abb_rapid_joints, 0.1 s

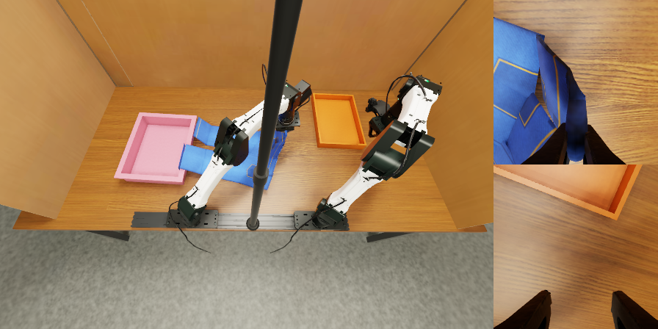R joints -35 108 103 -78 0 -55, 311 -469 199, 11 -7 -99, 34 -93 10, 40. L joints -46 140 142 -79 1 -49, 360 -125 142, 15 -17 -97, 3 -98 17, 12. Camera -177 48 854, 46 -1 -89, 1 -100 2
T_ROB_R: MoveAbsJ [-35.1,107.8,102.7,-77.8,0.0,-55.4], vmax, fine, tool0;
T_ROB_R: g_MoveTo 40.0;
T_ROB_L: MoveAbsJ [-46.1,140.4,141.8,-78.6,0.5,-48.6], vmax, fine, tool0;
T_ROB_L: g_MoveTo 11.5;

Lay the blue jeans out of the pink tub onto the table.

T_ROB_R: g_MoveTo 39.8;
T_ROB_L: MoveAbsJ [-48.6,144.1,143.9,-73.9,-2.3,-48.3], vmax, fine, tool0;
T_ROB_L: g_MoveTo 0.0;
